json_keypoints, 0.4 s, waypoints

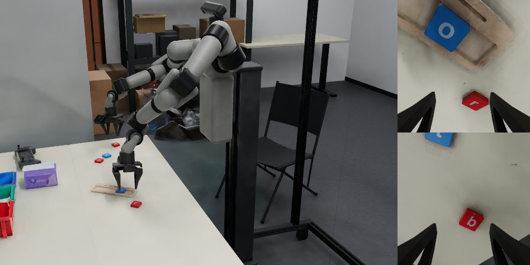R 405 -379 79, 0 6 -100, 70 -71 -5, 57. L 446 150 51, 8 22 -97, -100 2 -8, 58. Base. Camera 731 1684 830, -33 -88 -34, -94 35 0
{"right": {"points": [404.6, -386.5, 198.3, 377.7, -351.6, 80.2, 431.6, -406.0, 76.8]}, "left": {"points": [436.4, 123.9, 167.3, 407.0, 151.0, 47.7, 484.6, 149.7, 53.6]}, "base": [0.0, 0.0, 0.000]}

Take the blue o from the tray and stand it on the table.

{"right": {"points": [414.1, -399.5, 185.5, 374.8, -372.5, 68.7, 410.2, -441.5, 66.6]}, "left": {"points": [433.9, 83.4, 166.0, 420.2, 133.1, 50.8, 490.6, 99.5, 54.4]}, "base": [0.0, 0.0, 0.001]}
